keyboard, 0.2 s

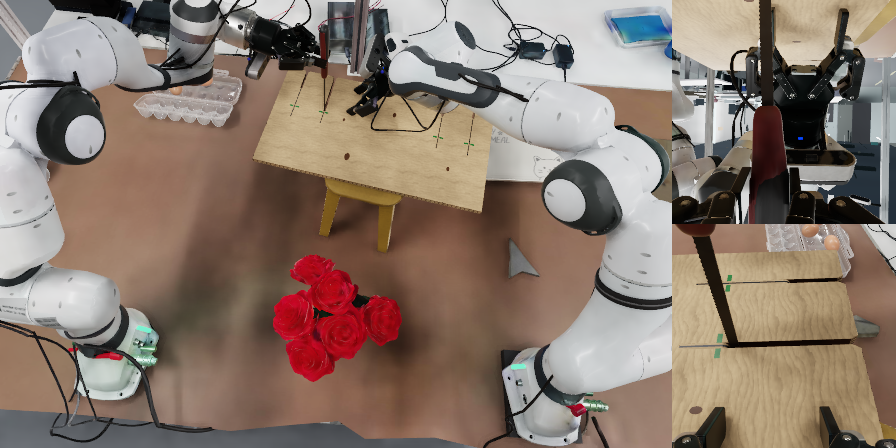R 64 939 823, -62 77 17, 27 0 96, 71. L -18 785 816, 95 18 -27, 27 3 96, 30. Camera 1196, 2 90 44, 100 -2 0

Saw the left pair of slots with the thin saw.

R> x1 L> r5 w3 x30
